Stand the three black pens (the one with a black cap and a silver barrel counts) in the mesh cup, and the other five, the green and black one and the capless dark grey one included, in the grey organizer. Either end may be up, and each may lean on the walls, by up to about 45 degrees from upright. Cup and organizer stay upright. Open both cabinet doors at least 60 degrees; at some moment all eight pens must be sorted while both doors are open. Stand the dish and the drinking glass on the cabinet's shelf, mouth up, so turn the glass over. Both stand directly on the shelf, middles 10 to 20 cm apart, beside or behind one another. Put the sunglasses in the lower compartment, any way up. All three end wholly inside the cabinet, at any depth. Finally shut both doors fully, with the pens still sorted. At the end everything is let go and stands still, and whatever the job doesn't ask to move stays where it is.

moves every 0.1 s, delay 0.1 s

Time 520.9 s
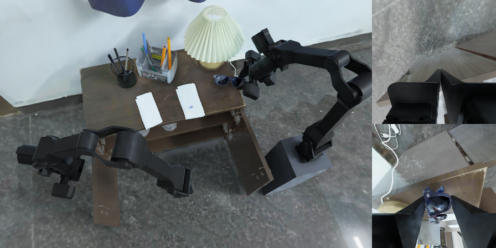C567 R546720387453588508486501401037 L406728302497600499516502599000

R474499447500492499500
R476500439500491499500
R481501438501491499500
R488502442501491499500
R493501454501493500500
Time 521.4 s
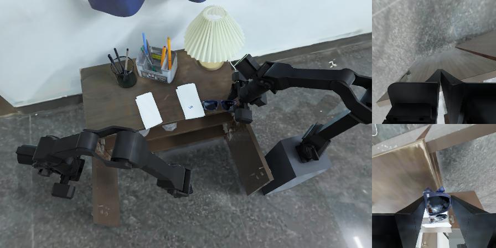C567 R535720359454589501501502400037 L406728302497600499516502599000

R497501472501496501500
R499501488
R500500498
hold
hold
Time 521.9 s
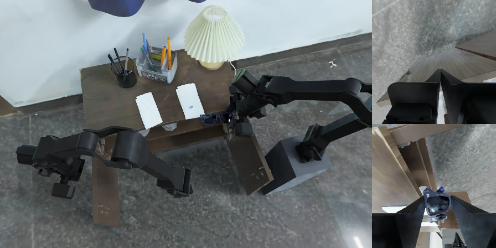C567 R534720352453588501505503400037 L406728302497600499516502599000

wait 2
R497503498500500499500
R488514492500500497500
R478527483501501495500
R471537474503502495500
R469544466504502495500
R473547461504502496500
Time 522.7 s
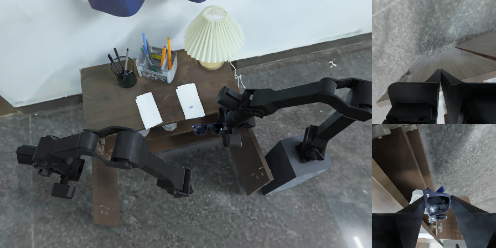C567 R524734342460592504504506400037 L406728302497600499516502599000

R480544461505502497500
R487536466504501498500
R493523479
R497509491
hold
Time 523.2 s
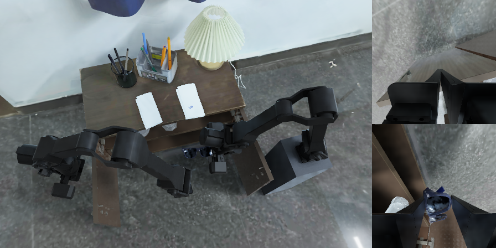C567 R518749329464593510503512401037 L406728302497600499516502599000

hold
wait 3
R498502500
R492508501500501502500
R485517502499502503500
R479525503498502504500
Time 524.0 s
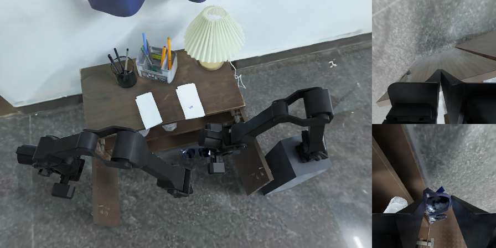C567 R515753329462592510501512401037 L406728302496600499516502599000

R474533504498502506500
R473540505498502507500
R474546505497503508500
R478551506497503508500
R484553505497502508500
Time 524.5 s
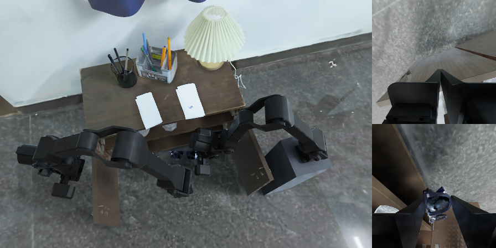C567 R503773332451587509496507400037 L406728302496600499516502599000

R489553506497503508500
R496552506497503508500
R501548505497502507500
R506543503497501506500
R507534502498501505500
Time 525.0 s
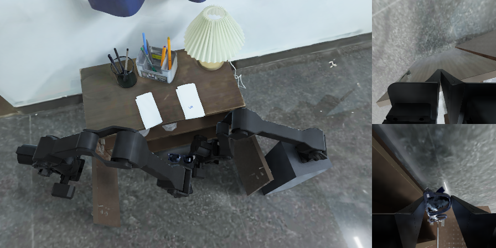C567 R501798335441580507491502400037 L406728302496600499516502599000

R507525502499501504500
R505515501
R502506500
hold
hold
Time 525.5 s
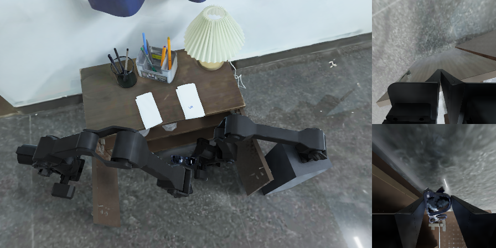C567 R503805335438578507490501400037 L406728302497600499516502599000

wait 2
R501502511502504500500
R503505537507512498500
R509508568512522495500
R517508588516528493500
R526506589517529492500
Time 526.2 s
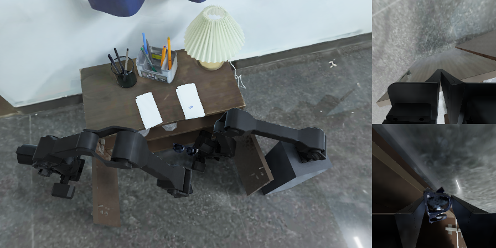C567 R507807357447579532466516407037 L406728302496600499516502599000

R529503576515526492500
R522501549510517494500
R510501519504507497500
R501500504
hold
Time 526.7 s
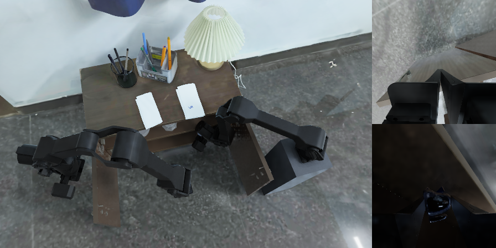C567 R516808378465576555447532422037 L406728302496600499516502599000

hold
hold
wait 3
R501500499500500500522
R501500500500500500522
R501500500500500500515
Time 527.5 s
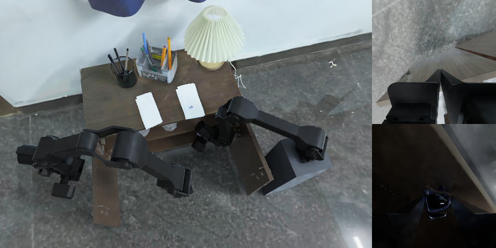C567 R516808378465576555447532422053 L406728302496600499516502599000

hold
hold
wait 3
R496499495499498501500
R492498490499495503500
R490498488498494504500
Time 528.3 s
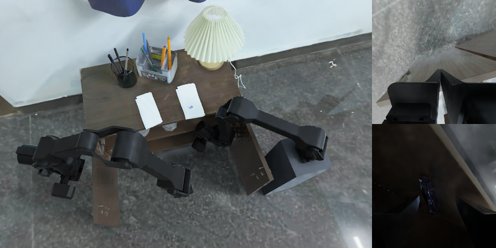C567 R515808377462576554448531420060 L406728302497600499516502599000

R490497488499494504500
R492498489498494503500
R491498488498494502500
R492499487498493501500
R491498487498493500500
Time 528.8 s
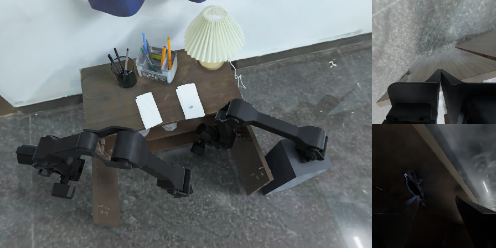C567 R510807371454575547455526415060 L406728302497600499516502599000

R493500486498491498500
R493500486498491497500
R495501486498489494500
R496502486498487492500
R497503485498485489460
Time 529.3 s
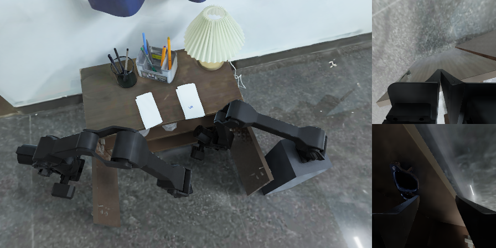C567 R507807364452580535473525407060 L406728302496600499516502599000

R499503487499485488460
R502504487500484487460
R502504488501484487476
R503504489501484487500
R504504489501484488500
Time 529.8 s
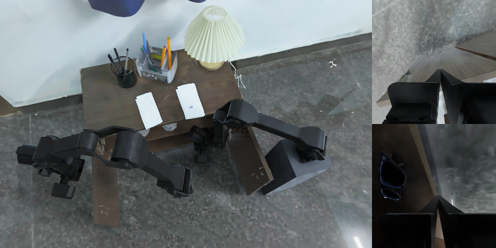C567 R508810358463590523505526404000 L406728302496600499516502599000

R504504489501483489500
R503504489501484489500
R502502493500490493500
R502502493500491494500
R502502493500489494500
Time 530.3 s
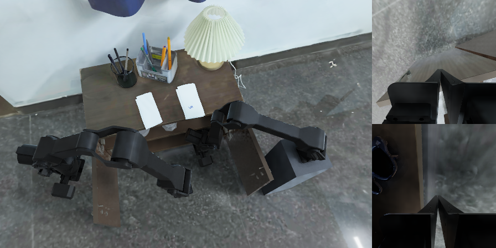C567 R510811353473595516529524407000 L406728302496600499516502599000

R501502493501488494500
R502502494501490495500
R502501494501490495500
R503502494500490495500
R502502495500492495500
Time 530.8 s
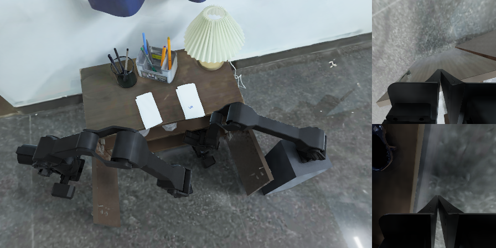C567 R511812350480597512550521416000 L406728302496600499516502599000

R500501495500493496500
R501501495500493497500
R501501495500493497500
R502502495500493497500
R500501495500493497500
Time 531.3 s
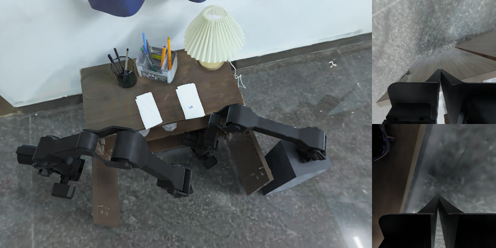C567 R512813347484598510560517422000 L406728302496600499516502599000

R501501496500495498500
R501501497500495498500
R501501496500494497500
R501501496500493497500
R501501496500493498500
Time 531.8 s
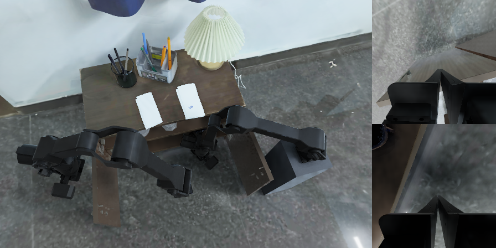C567 R512813346488599508568514428000 L406728302496600499516502599000

R501501495500493497500
R501501496500494497500
R500500498500497499500
hold
hold
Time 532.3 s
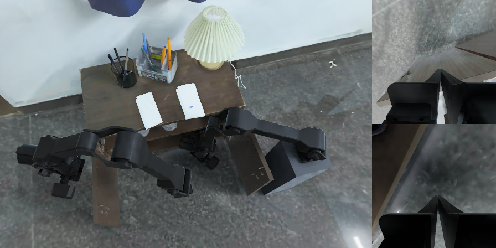C567 R513814344490599507574512434000 L406728302496600499516502599000

hold
hold
R500497499500499499500
R499490496500494498500
R497480492501488496500
R497469487501482495500
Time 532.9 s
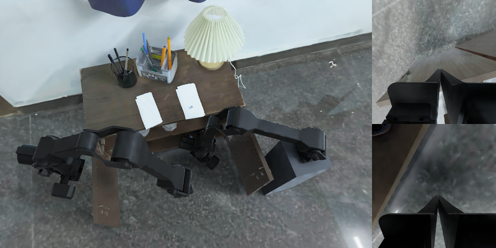C567 R512810343492599507579511440000 L406728302496600499516502599000

R497460484501477493500
R501452481501473492500
R504446479501470491500
R510441477501467490500
R514438476500466489500
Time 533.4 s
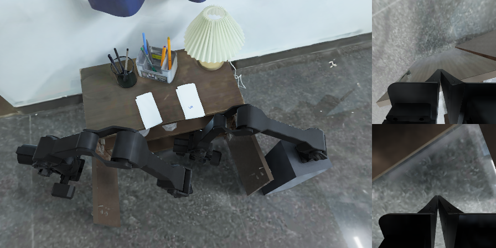C567 R512789334501600506597500477000 L406728302496600499516502599000

R520437476499465489500
R525438478499465489500
R529441480498466489500
R530445483498468490500
R531451486498471490500
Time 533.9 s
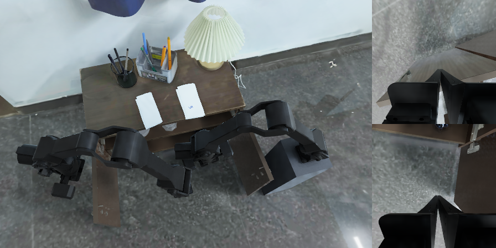C567 R524755322517598508589481541000 L406728302496600499516502599000

R529457488498475492500
R525465492498479493500
R520476495499485495500
R512486497499491497500
R505494499500496499500
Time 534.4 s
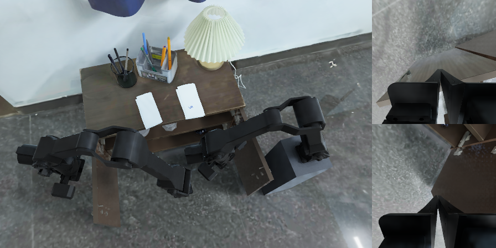C567 R535739318524596511569475568000 L406728302496600499516502599000

hold
hold
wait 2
R501499502
R504495508498499501500
R509489516496497503500
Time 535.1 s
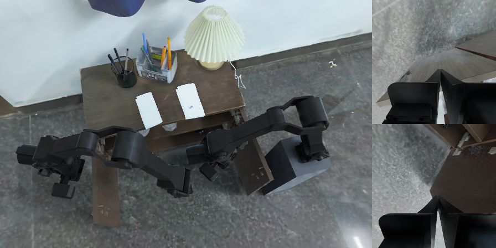C567 R536738319523597511569476568000 L406728302496600499516502599000

R515484522495495504500
R521482526494494506500
R527482529494493507500
R532484529495492509500
R535487527497490510500
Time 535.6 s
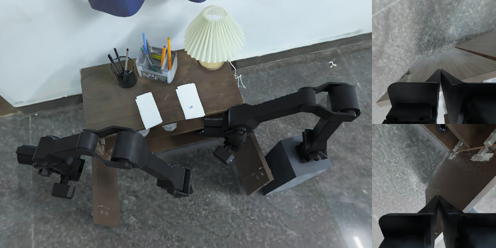C567 R547729332512599503563490577000 L406728302496600499516502599000

R537491523498490511500
R537495519500490510500
R535500514501491510500
R532504511503491509500
R527506508503492508500
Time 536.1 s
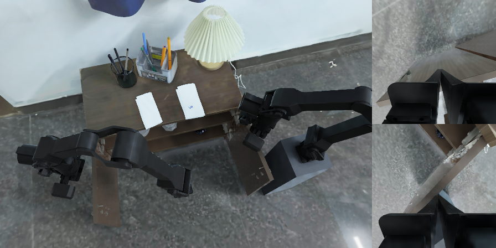C567 R565727341493600503550501586000 L406728302496600499516502599000

R521506505503494506500
R515506503503495505500
R508504501502497503500
R503502500
hold
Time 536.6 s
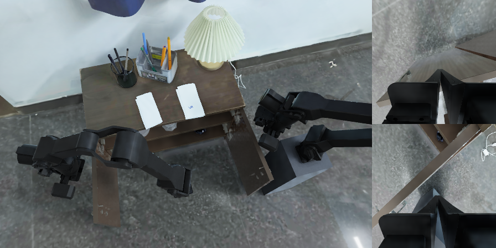C567 R572730342486599507543500590000 L406728302496600499516502599000

hold
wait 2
R498505500 L502506501500500500490
R496511499 L503512501
R496514499 L505515501
R495513499 L504514501
